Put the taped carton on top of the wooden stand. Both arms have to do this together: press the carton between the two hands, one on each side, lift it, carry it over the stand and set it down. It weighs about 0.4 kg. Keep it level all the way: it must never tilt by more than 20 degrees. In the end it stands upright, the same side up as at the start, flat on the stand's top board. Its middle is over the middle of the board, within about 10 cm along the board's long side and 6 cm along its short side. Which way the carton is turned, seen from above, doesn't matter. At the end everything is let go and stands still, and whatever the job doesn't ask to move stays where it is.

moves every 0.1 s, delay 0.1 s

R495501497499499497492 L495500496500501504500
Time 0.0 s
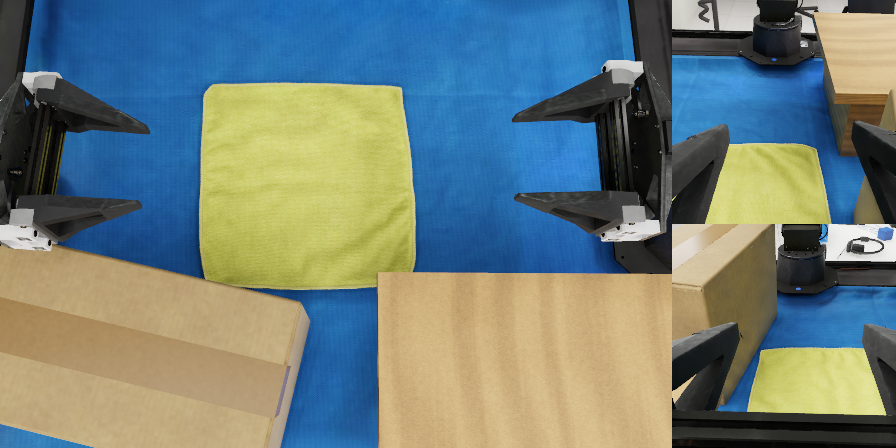C576 R539625298401509508508495600068 L457625299600505496497490401067

R490503493499497494492 L489501493499503507500
R482503487498495490486 L480500487499505512500
R477501482496493487490 L474496485500506515500
R474502478496493485487 L468495485500506518500
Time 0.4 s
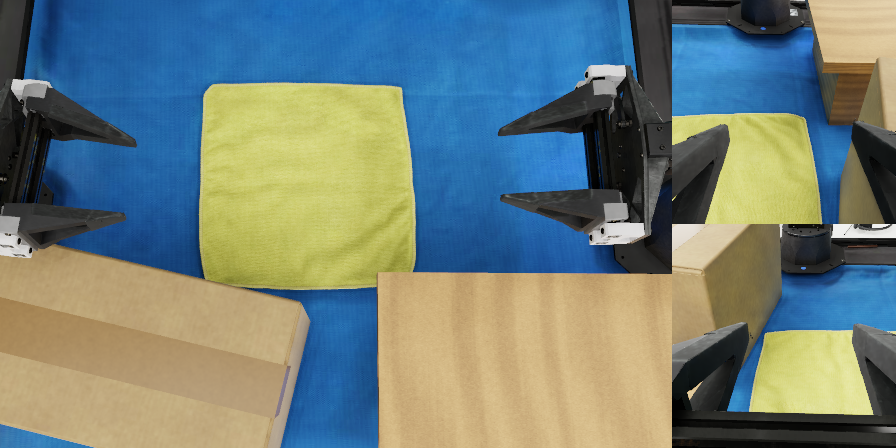C576 R535628296403522505504496600052 L451628295598519491493488401067

R474502477497493485491 L465495486501505518500
R473503475497495486487 L461496489501505519500
R473503474496496486491 L459495490501505519500
R482499481498498491495 L473494496501503512500
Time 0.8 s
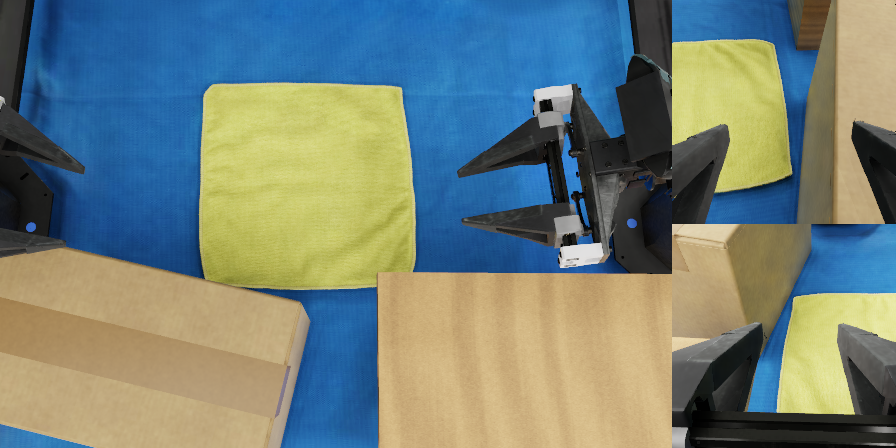C576 R526633288409541498499501600036 L438630290589543484490485402067

R483499481500499492490 L474495496500504512500
R480500477501499492491 L470497498498503514500
R477503472502499490487 L464499496497504518500
R477502471501500491491 L463501493497507519500
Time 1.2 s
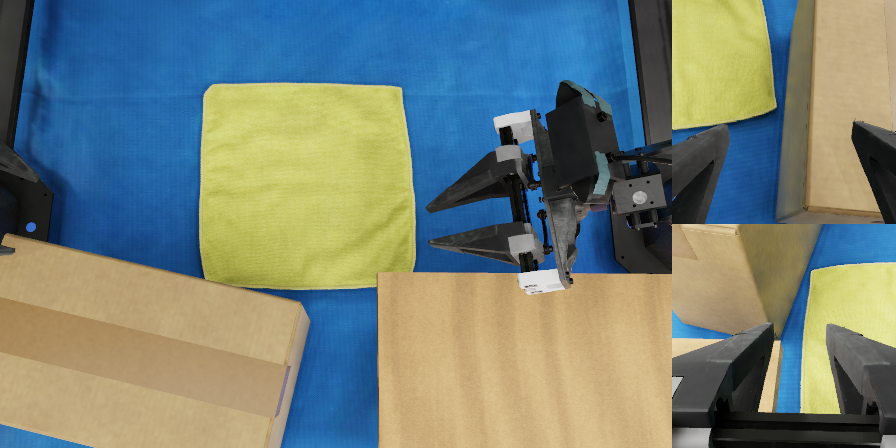C576 R520637282416554499500502600024 L428631288578559478487481403067

R478505470501502491486 L465504492499507519500
R478505469501503492490 L467506493500507519500
R479506466502504493491 L471509491503507517500
R479506465502505494495 L477511490504508517500
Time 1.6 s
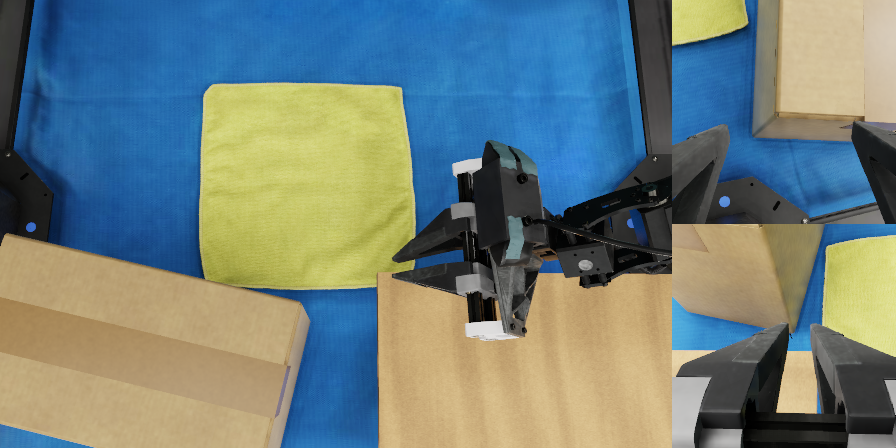C576 R512642273424565504505501600008 L416635286560575472484477404067

R487501476501503497500 L486507491504504510500
R491496482501502499500 L492504493504502506500
R489499479501504499500 L493506489507503502500
R492498482500503500500 L496506490507502500500
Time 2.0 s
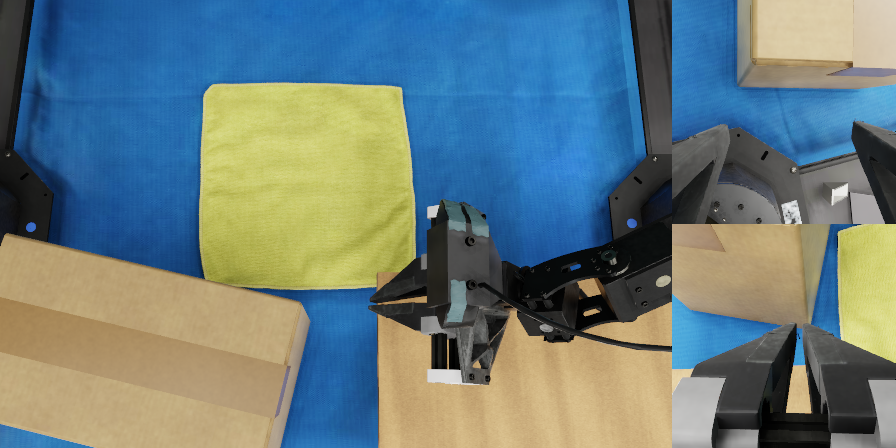C576 R508647267428569510511498599002 L411639283548583472484477404067

R491501473501503500500 L496511486509503499500
R488501474501505500500 L496516485510502499500
R488504469502506500500 L497520484510500496500
R490504470501506501500 L498521484508499494500
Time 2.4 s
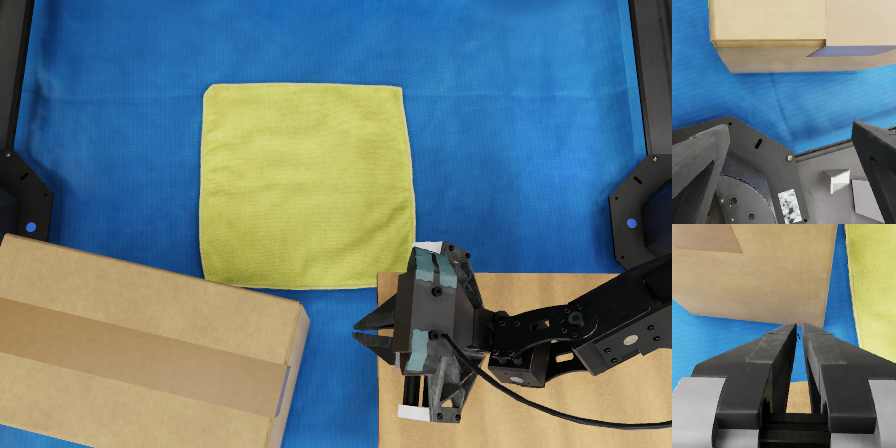C576 R505652259432571516518495598002 L408643278547585477482484403067

R492502474501505502500 L498518484507502492500
R493499479501504503500 L500515487507501493500
R494496482501503503500 L501512489506500493500
R495491486500502503500 L502509493504499494500
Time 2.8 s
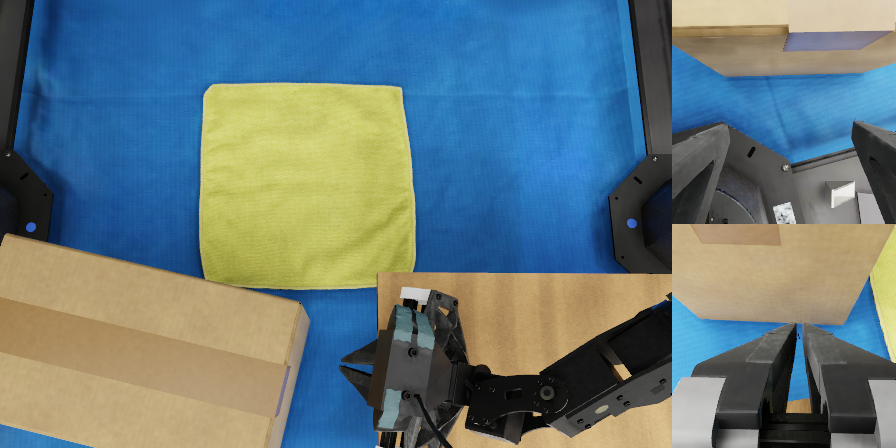C576 R502656253434572522523492597002 L407648273551584481479490403067

R497491488500501503500 L502507494503500494500
R498490489499501504500 L502506494502500494500
R498491489499501503500 L502506494502500494500
R498489489499501504500 L502506495503500494500
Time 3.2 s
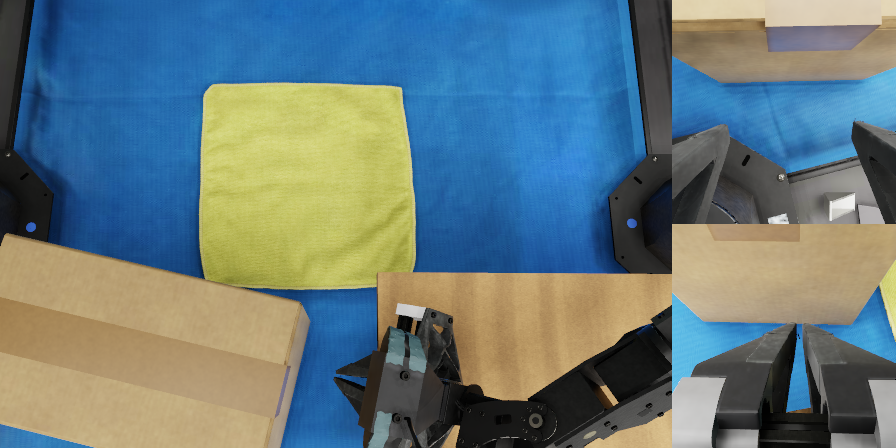C576 R501659250434571524525491596002 L407651271555581482479493402067

R498490489499502504500 L503505495503500494500
R498489489499501504500 L503505495502500494500
R499487490499500503500 L503503497502500495500
R499486493499500503500 L503502499502500497500
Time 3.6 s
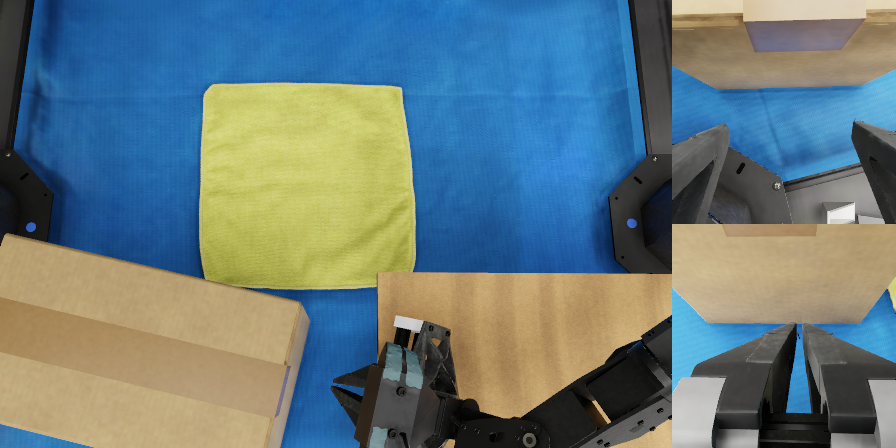C576 R500660249434571526527490596002 L406653269558579483479494402067

R500486494499500503500 L503500500502500497500
R501485495499500503500 L503500501501500497500
R501485494498499503500 L503500501
R500484494498499504500 L503500501
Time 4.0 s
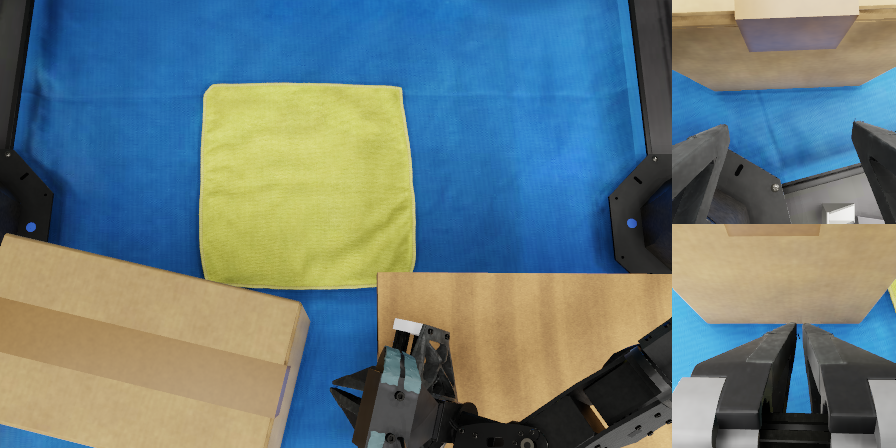C576 R500660248435571527528489595002 L407653269559579482478495403067

R500486496498499503500 L503499500
R500488498499500503500 L502500501
R500491499
R500494499
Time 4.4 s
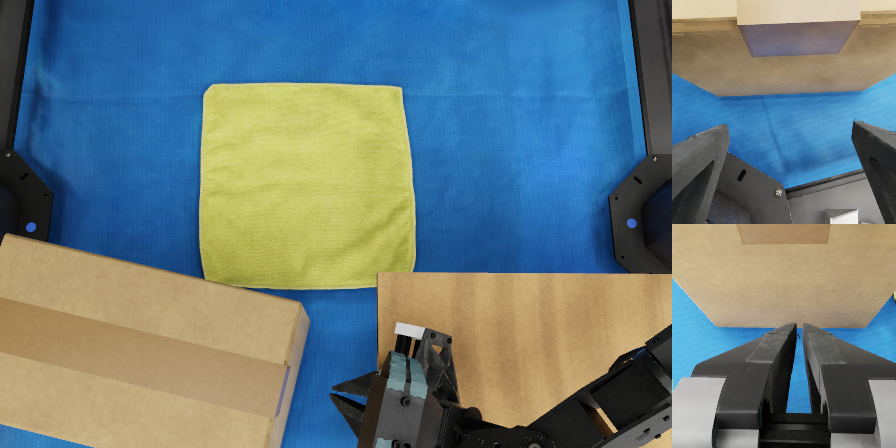C576 R500657247433569526527491596002 L407653269560578483478496403067

R500498500
hold
hold
hold
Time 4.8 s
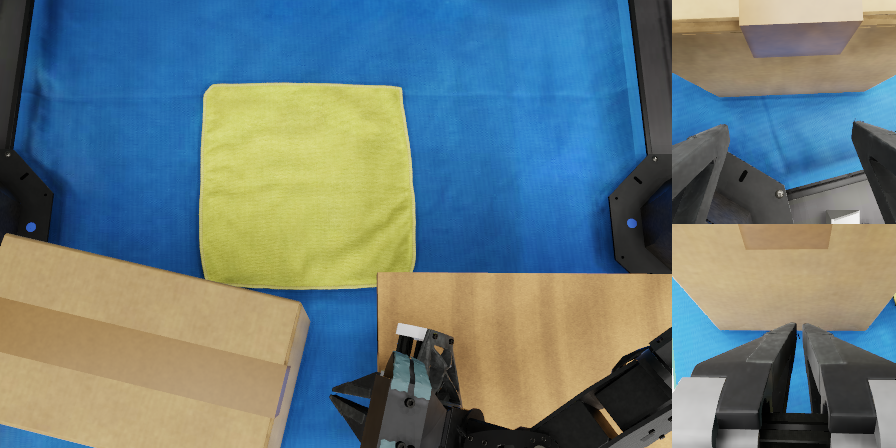C576 R500657247432569526527491596002 L407653269560578483478496403067

hold
R491504503500500499500 L507500498
R481507504 L515499495
R475509506 L520499494
R472510509 L522499493
R476509508 L519498493
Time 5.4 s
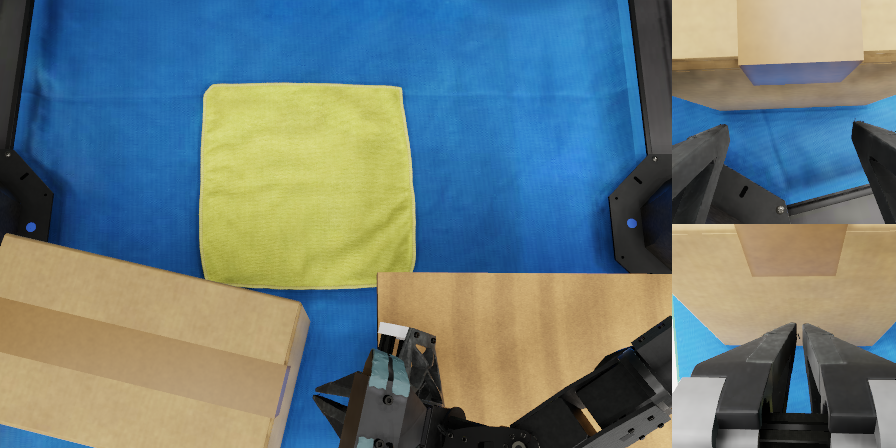C576 R494656247432569525527492596002 L413653268560578484478497402067

R480508507 L516497493
R484507509 L512495494
R487506512 L509494495498500499500
R488506516502502499500 L507492496498499498500
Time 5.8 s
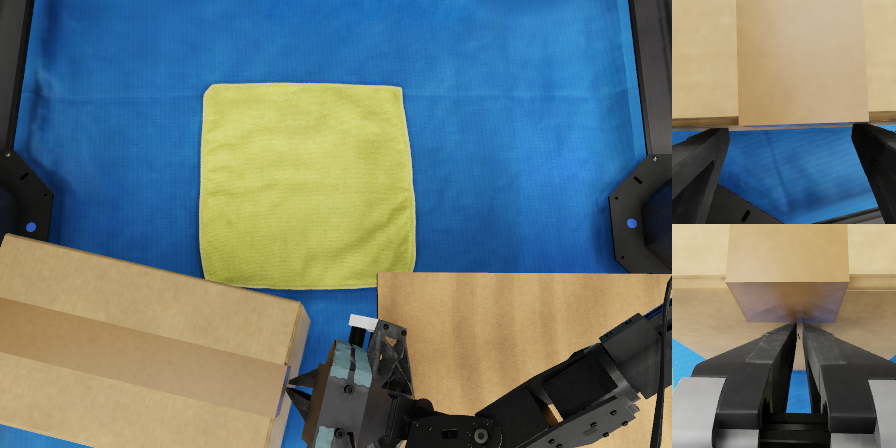C576 R489656249432569525527492596002 L417653267560578485479498402067

R488506520502503499500 L507491496498499497500
R488503520502504500500 L506491496497500497500
R489501520502504500500 L507489496497500497500
R488494521502503501500 L507483495496499497500
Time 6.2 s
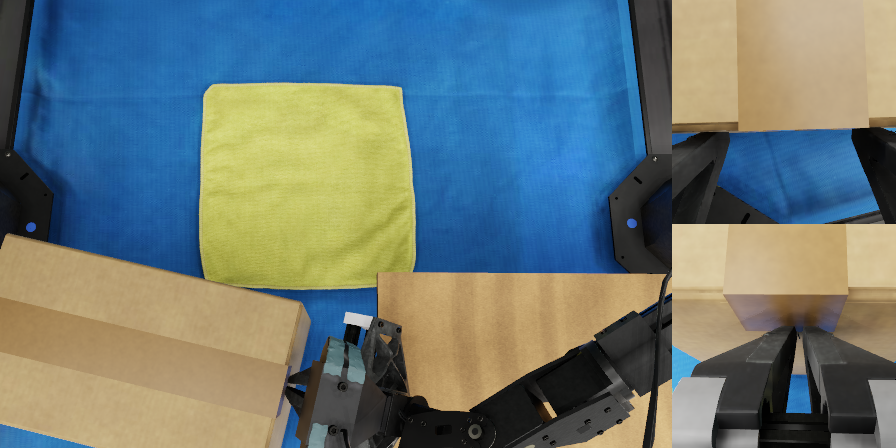C576 R488656249432569525527492596002 L418653267561578485479498402067

R488485520501503502500 L508476494496499496500
R489475520501503503500 L508469493496499496500
R490465519500502504500 L508464491496498496500
R491455518500501504500 L509458488496497496500
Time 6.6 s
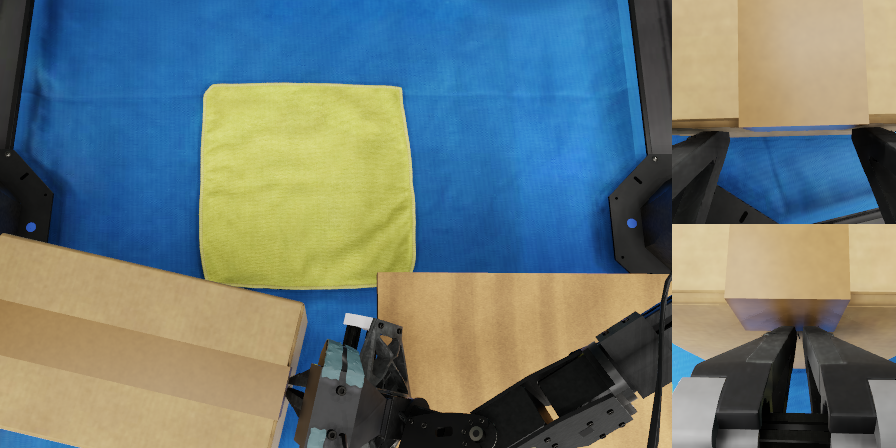C576 R489653249432569524526491596002 L418648266561578485480497402067

R492450517500500504500 L509453485497495497500
R494445514500498504500 L512445481497494497500
R496441513500497504500 L514440478497492496500
R499438512500497504500 L517437477497491496500
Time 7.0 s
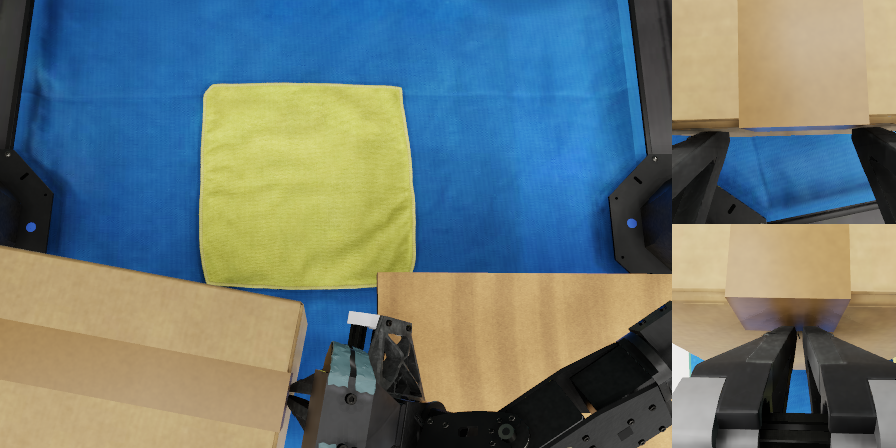C576 R490639247431569520519491598002 L419634260561578488486496401067

R501439511500497503500 L519437478497491496500
R505440510499497503500 L524437482497491496500
R507442510499498503500 L527436485496492496500
R512444511499499503500 L533438490496493496500
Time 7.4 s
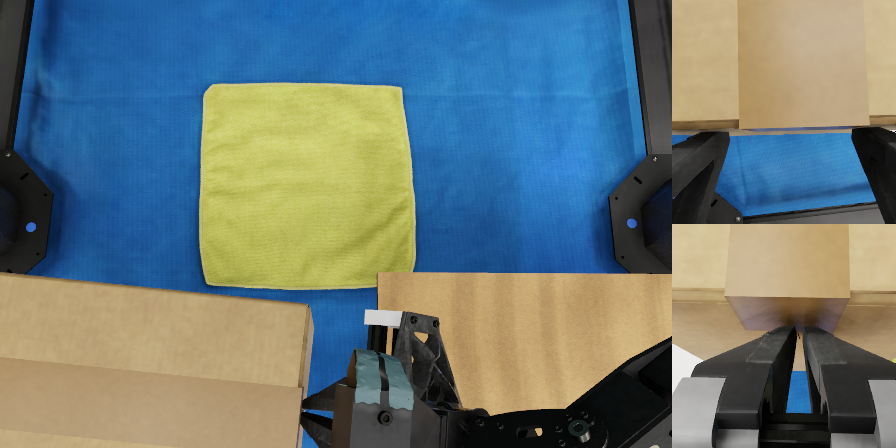C576 R495621244429569514512492599002 L422616252562578493493497400067

R516447512500500503500 L537439494496493496500
R522452512 L544444498497495496500
R527457512501502503500 L549447501496496495500
R528470511502502502500 L551457504496496495500
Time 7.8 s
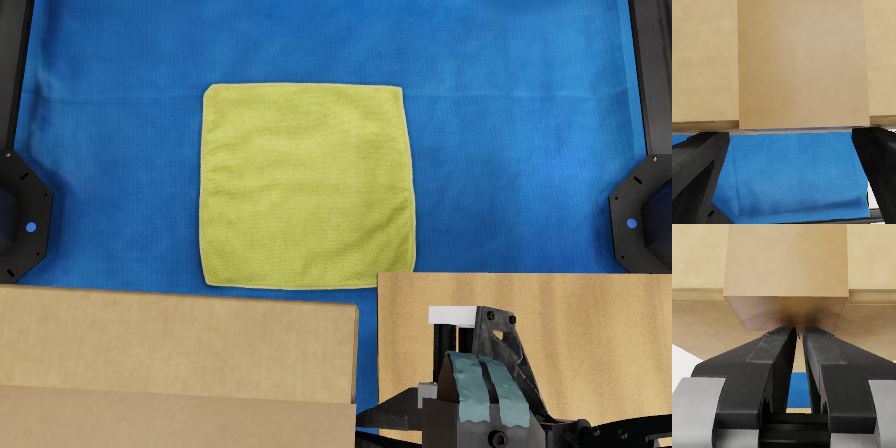C576 R506605243429569511509493599002 L433601248562578496496497400067

R527480511503503502500 L550463504496497495500
R521488511503504501500 L545469505496497495500
R522494510503504501500 L545473505496498495500
R524496509504504501500 L547475506496498494500
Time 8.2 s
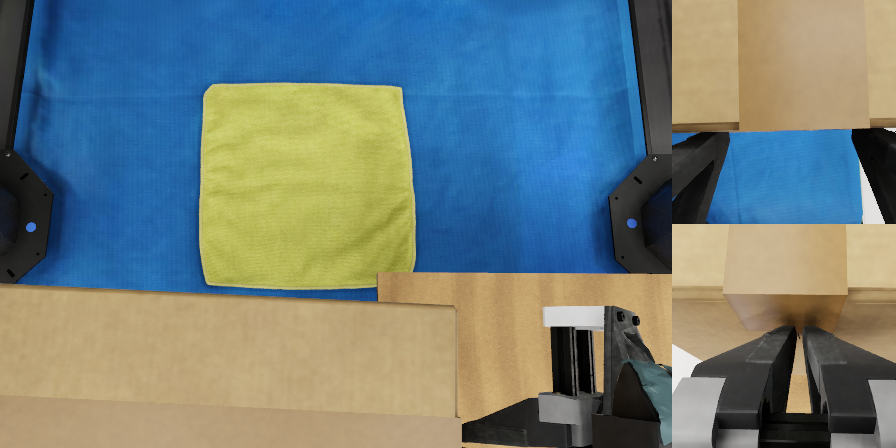C576 R520598241428569511508493599002 L447595246562578496497497400067

R521498509504504501500 L545476507496498494500
R522500509504505502500 L545478508496499494500
R524501509504505502500 L547478509496499494500
R522501509504505502500 L544479510496499494500
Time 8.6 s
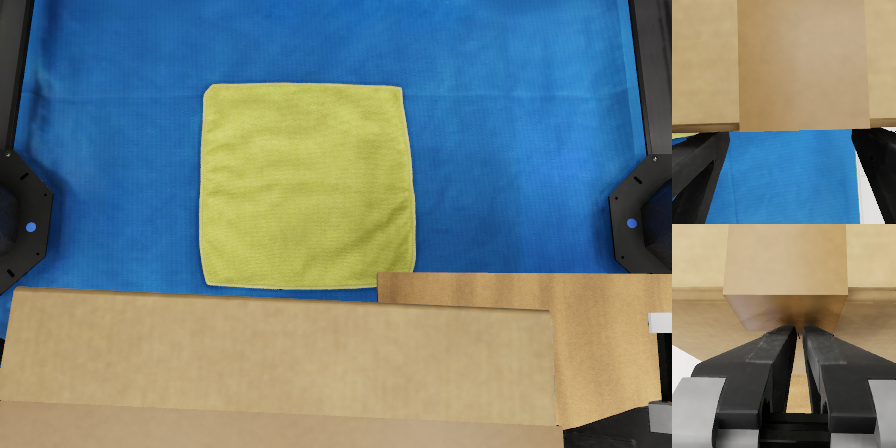C576 R533596241429569512509493599002 L460593246562579496497497400067

R522503509504504502500 L545479512496499493500
R524503510504505503500 L546479513496499493500
R521503511504505503500 L544479514496500493500
R522505511505505503500 L543480516496500492500
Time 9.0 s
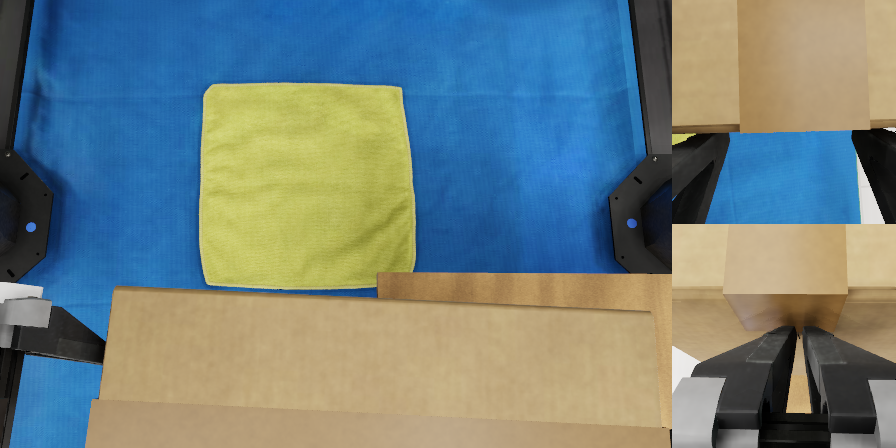C576 R547596241429569512509493599002 L473594246561579496496497400067

R523506512505506503500 L544480517496500492500
R521505511504506503500 L541480517496500492500
R522506512504506503500 L541481518496500492500
R523508513504506504500 L542482519496501492500
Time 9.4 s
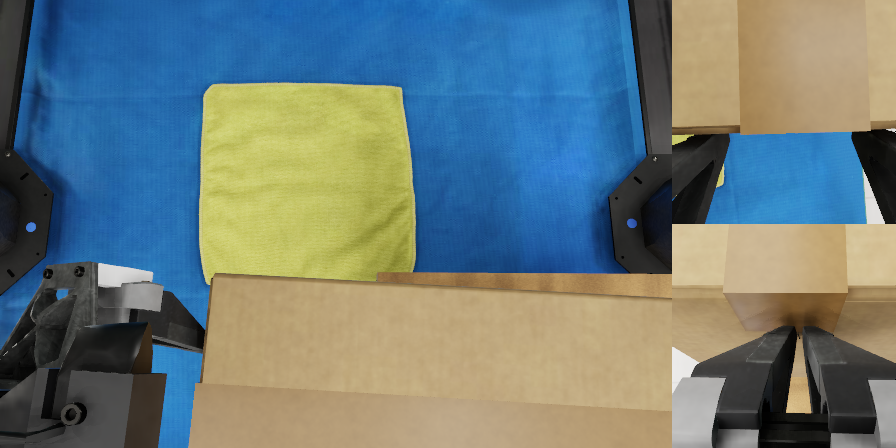C576 R559597243429569513511492599002 L486595249561579495496497400067

R521508512504505504500 L539482519496501492500
R521511511504505504500 L538482519497501491500
R523513512504506504500 L539483518496501491500
R521513511504506504500 L536484517497501491500
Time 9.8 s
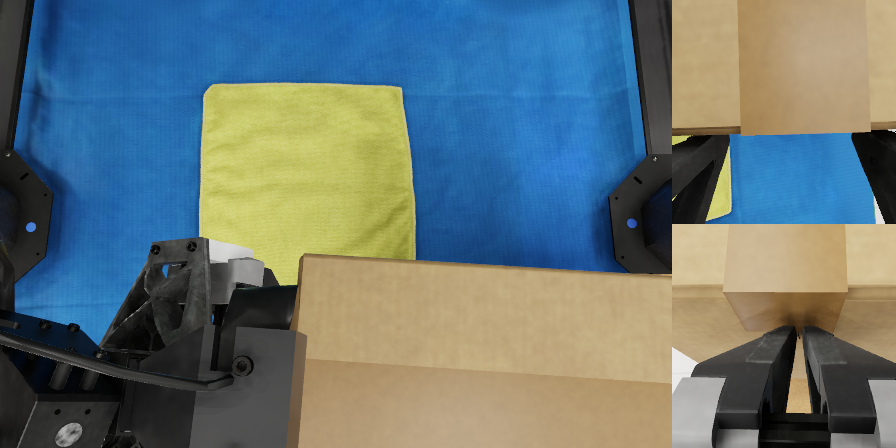C576 R572600245429569513512493599002 L499598252561579494495496400067

R520516510504505505500 L535487516497501491500
R520520509504505505500 L534489516496501490500
R514517508504505505500 L528487513496501490500
R508518506504505504500 L522489512497501491500
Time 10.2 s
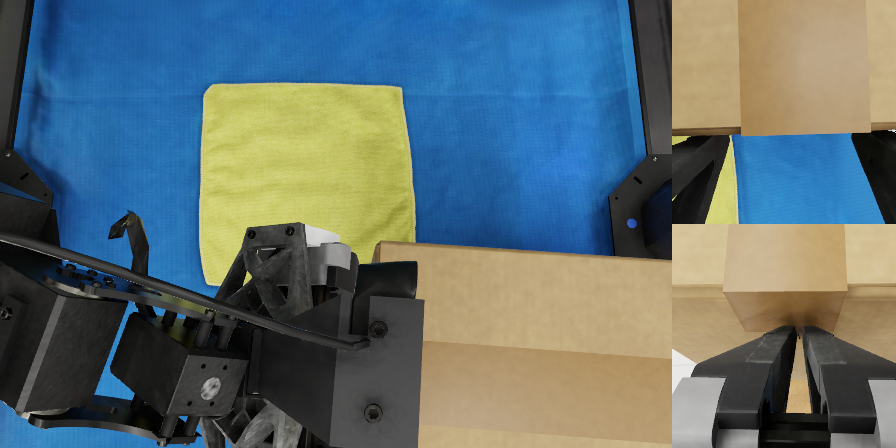C576 R581605248428568514512493599002 L508604255561579493494496400067

R504520505504505504500 L517492511498501492500
R502520505504505504500 L515493510498501492500
R498518505503505504500 L511492510498501492500
R495516504503504504500 L507489509497501492500
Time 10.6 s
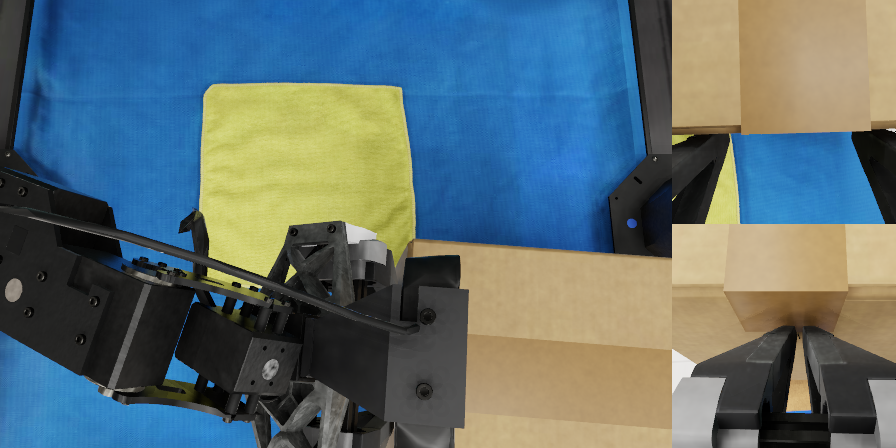C576 R586612249428567515513492599002 L514610256561579493494496400067

R492514503503504504500 L505485507497501491500
R492511502503504503500 L502479506497501491500
R493510501504504503500 L500478505497501492500
R493510502504504502500 L499479504497501493500
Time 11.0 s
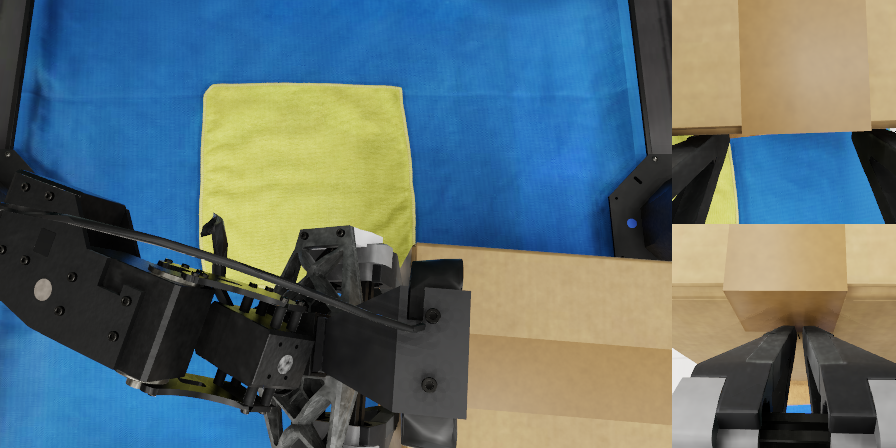C576 R587616249428568514512492599002 L514613256561579492493495400067

R494511501505503502500 L498481504497501494500
R495512500505503502500 L497483503498501494500
R495511500505503502500 L497484502498501495500
R495509500504503502500 L497483502498500495500
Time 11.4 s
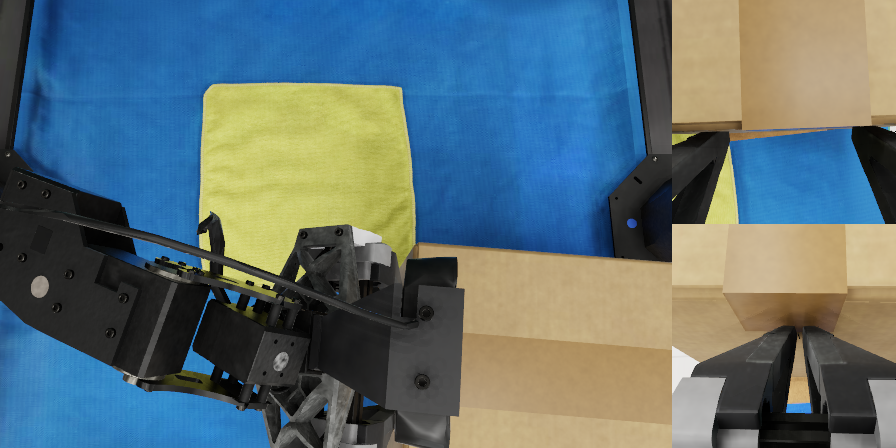C576 R587617249428568514512493599002 L514613257562578491492495400067

R496509500505503502500 L497482502498500496500
R495508500505503502500 L497482503498501496500
R495508500505503502500 L498482502497501496500
R495509501505503502500 L498482502497500495500
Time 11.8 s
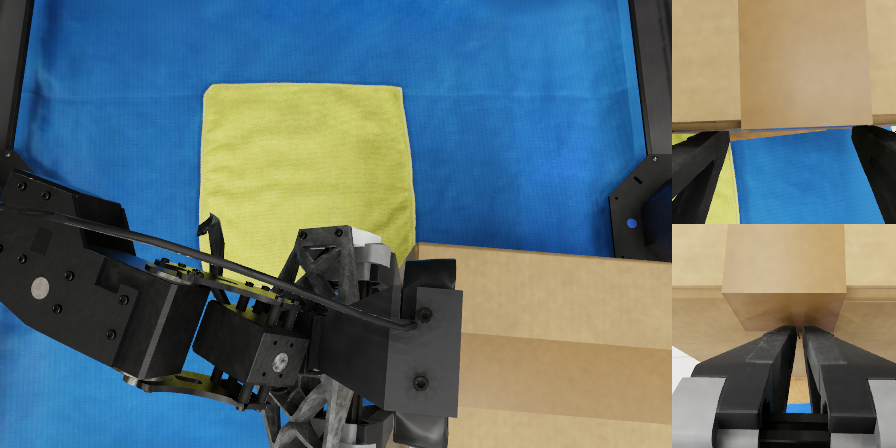C576 R587617249428568514512493599002 L514614257562578491492495400067

R495509500506503502500 L497482502498500495500
R495509500506502502500 L498483502498500496500
R496508500506503502500 L498485502499500497500
R496508500506503502500 L499488501499500497500
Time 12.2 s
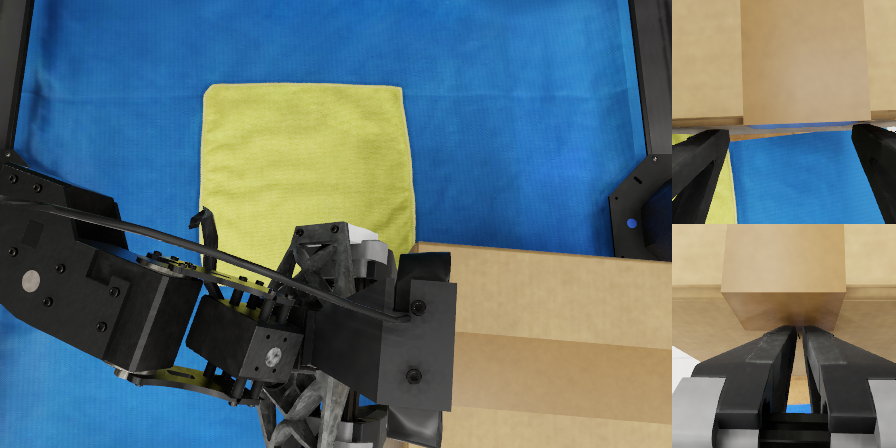C576 R587617249428568514512493599002 L513612257563577490492494400067

R496508500505503502500 L500491501
R497507500504502501500 L501493501
R498504500503501500500 L501496501
L501497500
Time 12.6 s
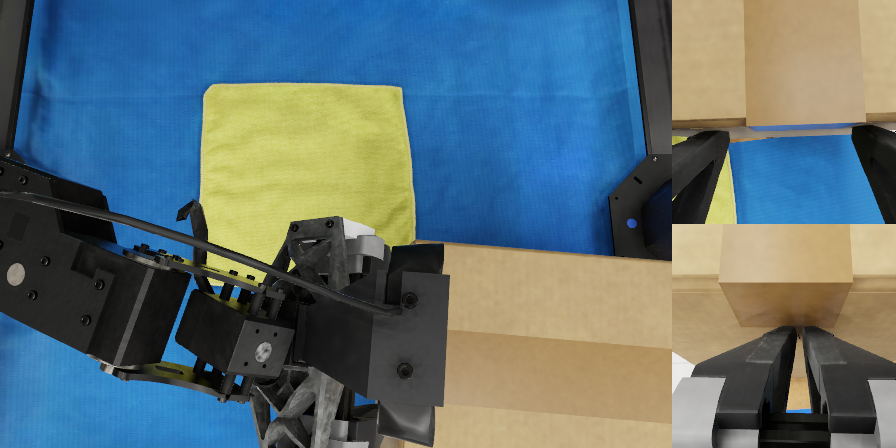C576 R586619249427566518515489598002 L513610257564576490492493401067

L500498500
L501499500
hold
hold
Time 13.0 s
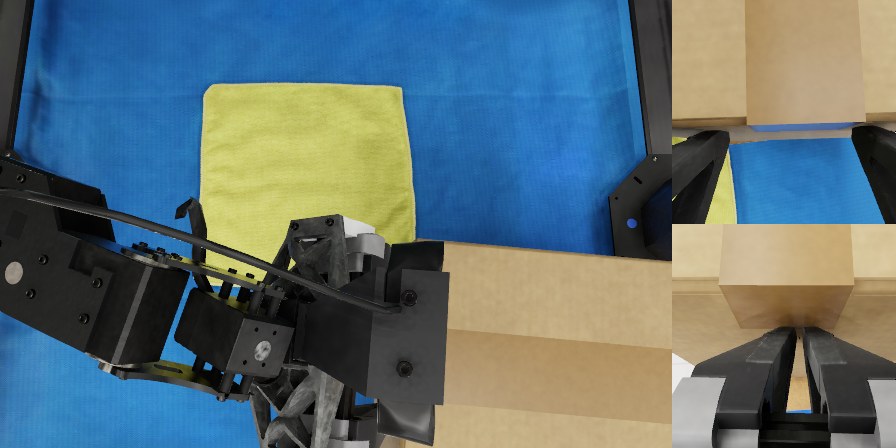C576 R586619249427566519515489598002 L513610257565575490492493401067

hold
hold
R507500499 L492499499
R515499497 L485498498499501501500
R525494495499499499528 L476497498
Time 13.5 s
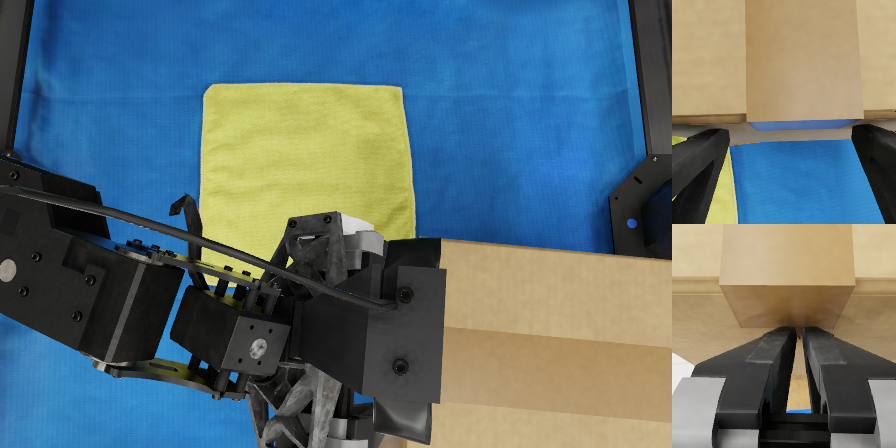C576 R587619250428566521517487598002 L512607258567574490492493401067

R533488493498497499528 L469503497500501503500
R535479493498497499540 L468499497501501504500
R533473494498497499529 L468493495501501505500
R527466495498498499528 L474485495501500505500
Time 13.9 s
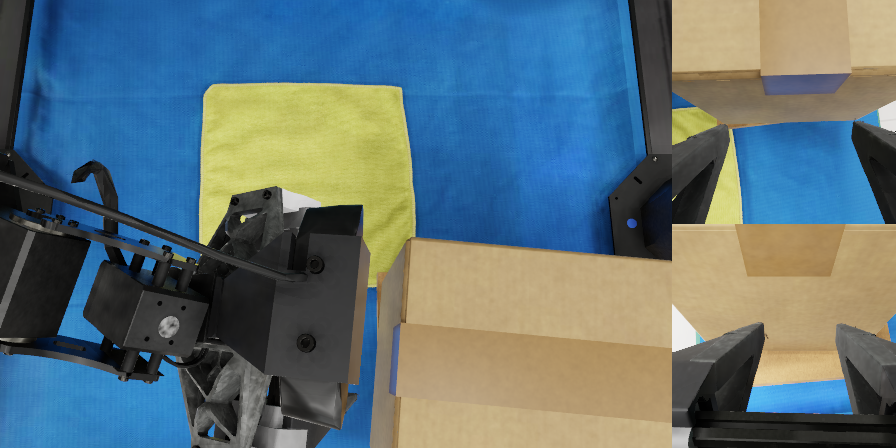C576 R596614248427566521516487598052 L503600259568573489491494401067

R522461496498497500515 L480478494500500505500
R514472497499497500507 L489487494500500504500
R509485498499497499500 L494501493500501504500
R506494498 L499511493500501504500
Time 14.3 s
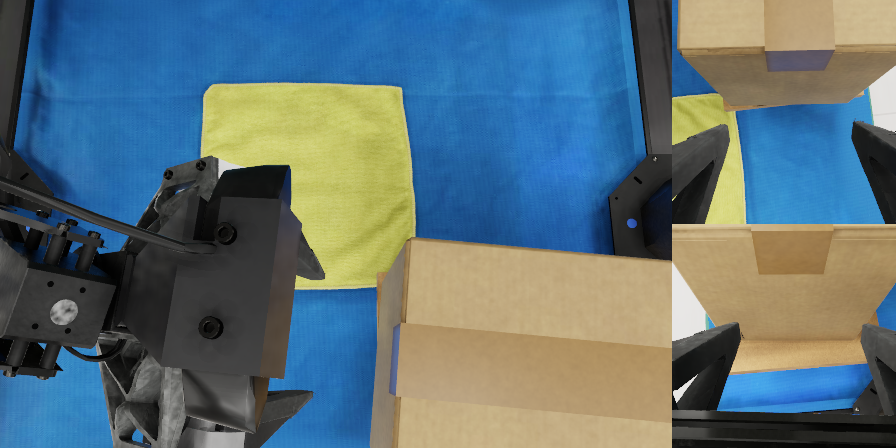C576 R600605247427565520517488598066 L498592260568573490492493401067

R505496498498497499500 L499513492501501504500
R505497498 L499513492501501504500
R505497499 L500513492500501504500
R504498499 L500512493500501504500
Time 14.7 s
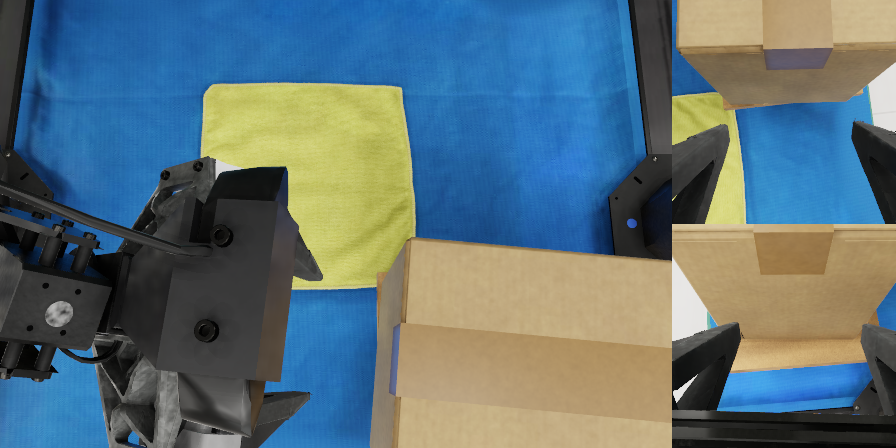C576 R601605247427566519515489598066 L498592259567574489491493401067

R502498500 L500510496500500503500
L500508497
L500504499
L501505499
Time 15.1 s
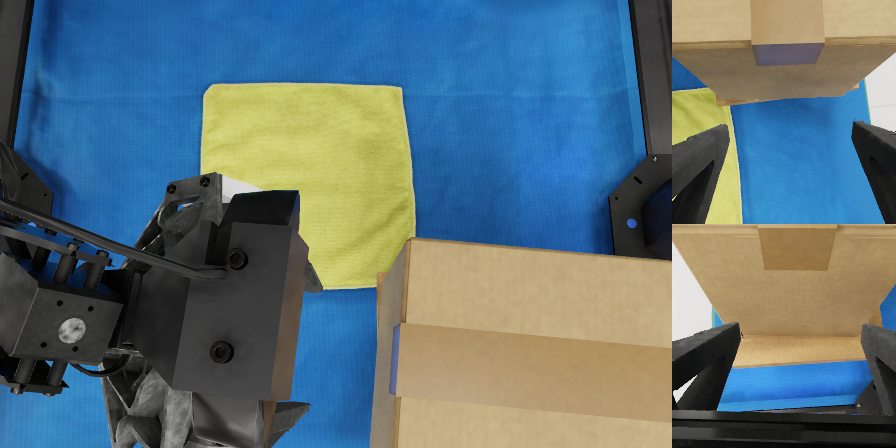C576 R602604246427566518514489598066 L498594258565575489491493401067

L499503500
L500502500
hold
hold
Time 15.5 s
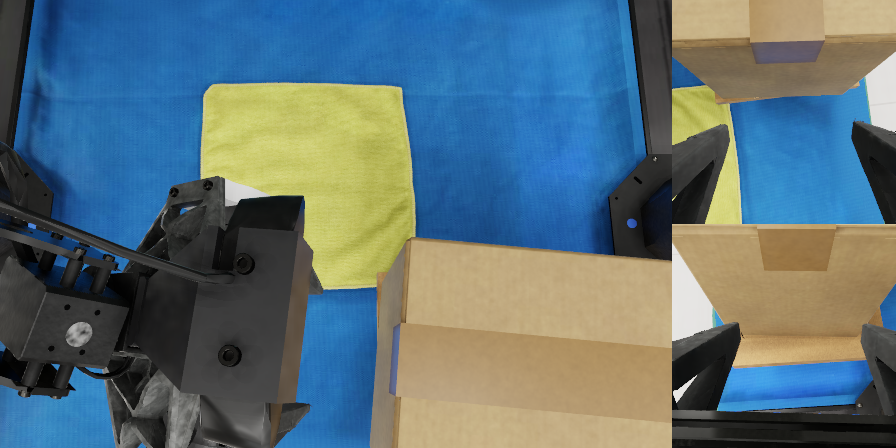C576 R602604247427566517514490598066 L498595258565575489491493401067

hold
hold
hold
hold
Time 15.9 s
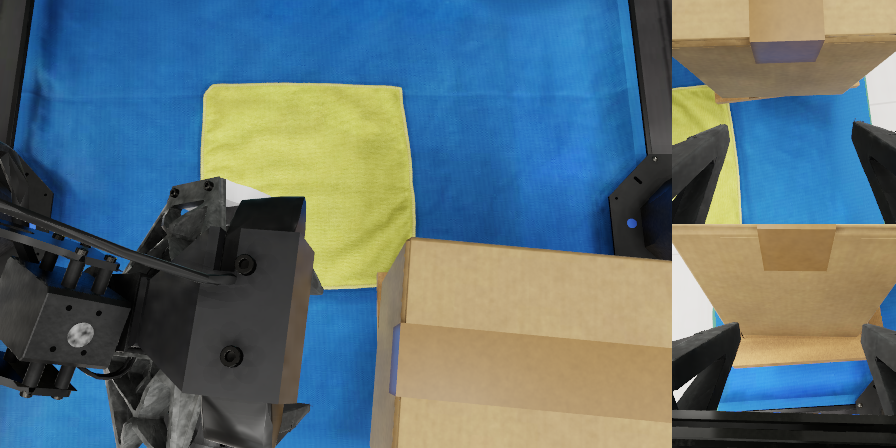C576 R602604247427566517514490598066 L498595258565575489491493401067

hold
hold
hold
hold
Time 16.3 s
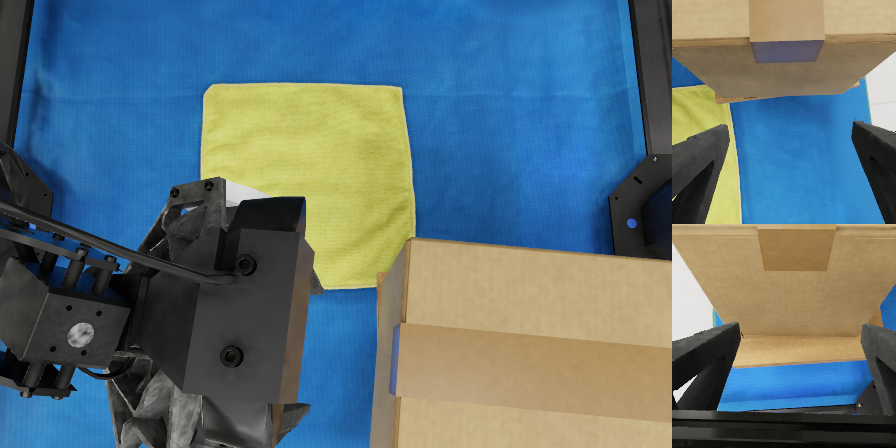C576 R602604247427566517514490598066 L498595258565575489491493401067

hold
hold
hold
hold
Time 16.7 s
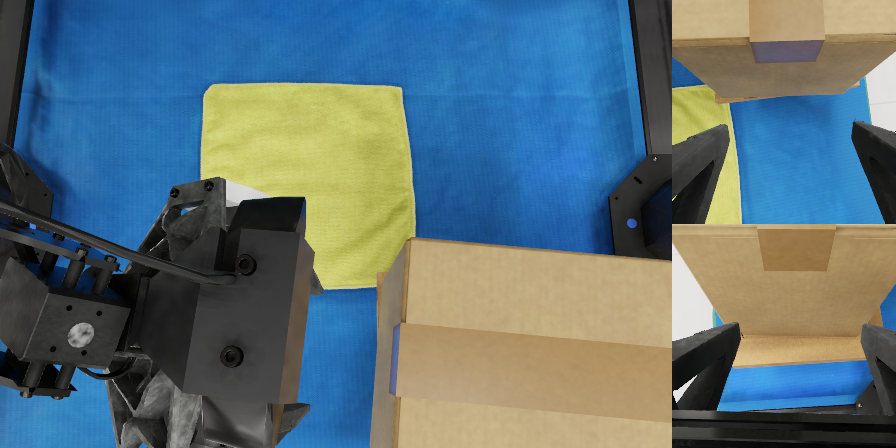C576 R602604247427566517514490598066 L498595258565575489491493401067

done
